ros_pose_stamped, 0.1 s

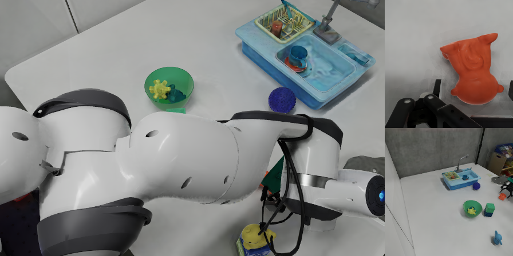R 644 -293 19, 8 49 -87, 99 5 12, 84. Camera 251 -391 826, 37 40 -84, 74 -68 0
pose: {position: {x: 0.6438, y: -0.2935, z: 0.0193}, orientation: {x: -0.655, y: -0.711, z: -0.215, w: 0.142}}
gripper: {position: 0.0844}

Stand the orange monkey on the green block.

pose: {position: {x: 0.6447, y: -0.2938, z: 0.0169}, orientation: {x: -0.658, y: -0.708, z: -0.213, w: 0.143}}
gripper: {position: 0.0435}
